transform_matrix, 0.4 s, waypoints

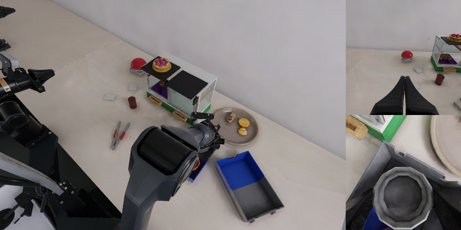R 415 -231 37, 34 23 -91, 53 -85 -1, 88. L 180 313 242, 97 4 -23, 4 -100 -1, 0. Camera 44 -403 698, 48 40 -78, 65 -76 0
right matrix: 0.774 0.534 0.342 0.415 0.484 -0.846 0.226 -0.231 0.410 -0.009 -0.912 0.037; gripper: 0.088
left matrix: 0.226 0.036 0.974 0.180 -0.001 -0.999 0.037 0.313 0.974 -0.009 -0.225 0.242; gripper: 0.000

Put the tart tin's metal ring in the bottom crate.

right matrix: 0.774 0.533 0.343 0.416 0.483 -0.846 0.224 -0.232 0.410 -0.008 -0.912 0.036; gripper: 0.099
left matrix: 0.225 0.037 0.974 0.180 0.000 -0.999 0.038 0.313 0.974 -0.009 -0.225 0.242
